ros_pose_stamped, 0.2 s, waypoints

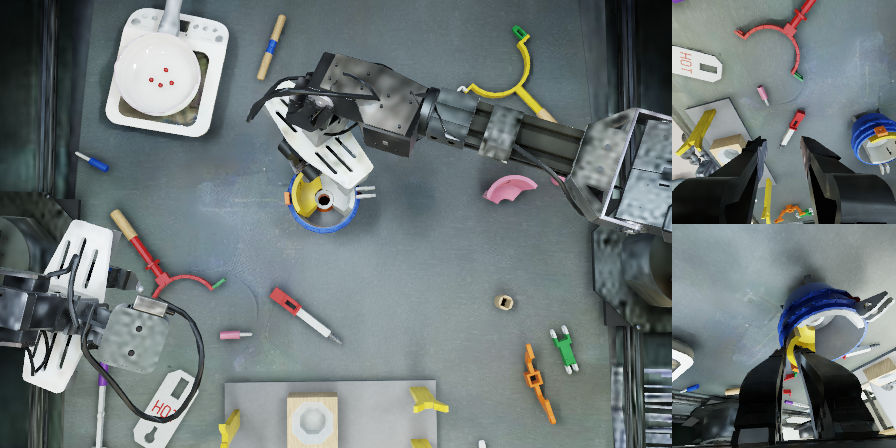R 119 47 94, -23 13 -96, -74 -67 8, 6. L -43 227 233, -8 -25 -96, 96 -28 -1, 24. Camera 0 7 849, 7 0 -100, 0 -100 0
right_pose: {position: {x: 0.1194, y: 0.0474, z: 0.0936}, orientation: {x: -0.905, y: 0.405, z: 0.132, w: 0.012}}
right_gripper: {position: 0.0061}
left_pose: {position: {x: -0.0427, y: 0.2268, z: 0.2329}, orientation: {x: 0.791, y: 0.597, z: -0.109, w: 0.079}}
left_gripper: {position: 0.0242}

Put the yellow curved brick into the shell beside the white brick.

right_pose: {position: {x: 0.1183, y: 0.0469, z: 0.0916}, orientation: {x: -0.906, y: 0.402, z: 0.131, w: 0.009}}
right_gripper: {position: 0.0000}
left_pose: {position: {x: -0.0417, y: 0.2278, z: 0.2326}, orientation: {x: 0.793, y: 0.594, z: -0.109, w: 0.078}}
left_gripper: {position: 0.0251}
